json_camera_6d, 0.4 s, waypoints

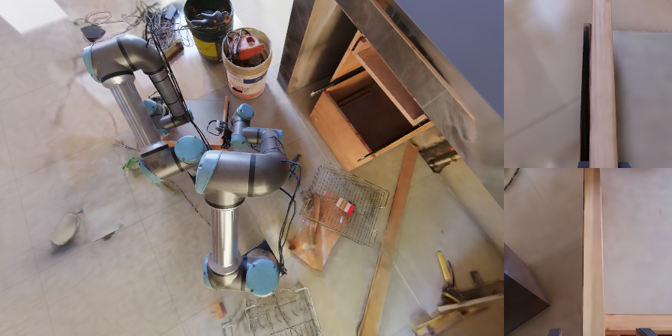R -160 -142 1176, -44 34 83, 3 -92 39, 53. L -531 -346 1376, 0 -11 99, 100 3 1, 19. Camera 1309, 1 -27 -96
{"right": {"position": [-0.160, -0.142, 1.176], "rotation": [-0.899, -0.196, -0.392, 0.031, -0.920, 0.390], "gripper": 0.053}, "left": {"position": [-0.531, -0.346, 1.376], "rotation": [0.033, -0.993, -0.113, 0.999, 0.033, 0.007], "gripper": 0.019}}

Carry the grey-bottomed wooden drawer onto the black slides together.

{"right": {"position": [-0.179, -0.127, 1.207], "rotation": [-0.898, -0.201, -0.391, 0.035, -0.920, 0.391], "gripper": 0.049}, "left": {"position": [-0.531, -0.346, 1.376], "rotation": [0.037, -0.993, -0.112, 0.999, 0.036, 0.007], "gripper": 0.000}}
